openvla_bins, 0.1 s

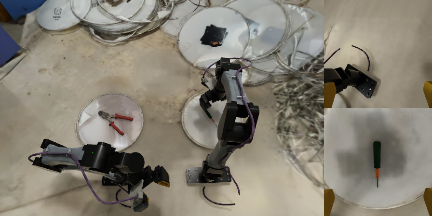R 248 -25 954, -2 48 88, 89 -40 23, 92. L -19 288 683, 69 66 31, -73 63 28, 93. Camera 966, 1 -46 -89

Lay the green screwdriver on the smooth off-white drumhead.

128 128 128 128 127 128 255 128 128 128 128 128 128 254
